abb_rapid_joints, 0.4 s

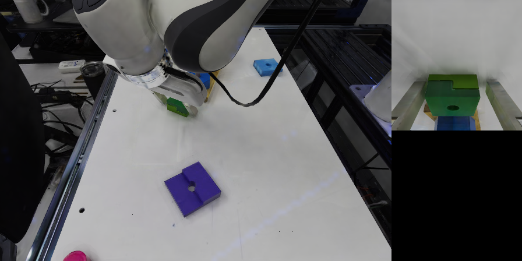R joints 7 39 2 -98 -26 117 10, 587 1 16, -24 -41 -88, 86 -51 0, 77. Camera 562 445 395, -4 -68 -73, -100 3 2
MoveAbsJ [6.9,39.4,1.7,-98.4,-25.8,117.3,10.3], vmax, fine, tool0;
g_MoveTo 76.8;

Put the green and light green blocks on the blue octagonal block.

MoveAbsJ [6.8,38.8,1.8,-99.5,-25.8,117.8,10.9], vmax, fine, tool0;
